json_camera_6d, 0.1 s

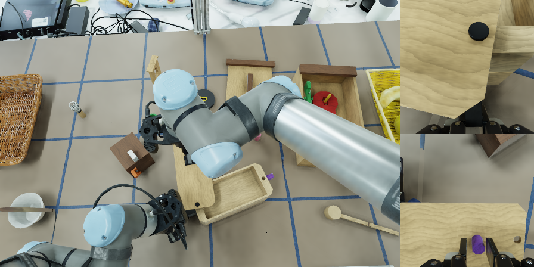R -30 50 723, 4 41 91, -15 -90 41, 26. L -51 244 766, 46 21 86, 35 85 -40, 17. Camera 817, -4 -41 -91
{"right": {"position": [-0.030, 0.050, 0.723], "rotation": [-0.987, 0.157, -0.025, -0.154, -0.897, 0.414], "gripper": 0.026}, "left": {"position": [-0.051, 0.244, 0.766], "rotation": [0.814, -0.487, -0.317, 0.352, 0.847, -0.398], "gripper": 0.017}}

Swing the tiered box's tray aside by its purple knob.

{"right": {"position": [-0.031, 0.046, 0.717], "rotation": [-0.987, 0.156, -0.027, -0.153, -0.899, 0.411], "gripper": 0.026}, "left": {"position": [-0.051, 0.244, 0.766], "rotation": [0.814, -0.487, -0.317, 0.352, 0.847, -0.398], "gripper": 0.000}}
